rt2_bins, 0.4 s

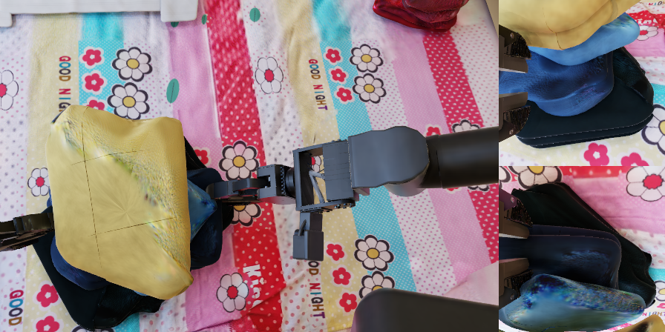R 369 101 121, 7 66 -75, -5 75 65, 24. L 316 395 130, 26 -57 -78, -21 75 -63, 25. Camera 140 197 899, 34 -18 -92, -7 -98 17

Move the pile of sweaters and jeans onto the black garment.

0 127 118 140 128 128 127 178 124 136 140 128 128 128 178
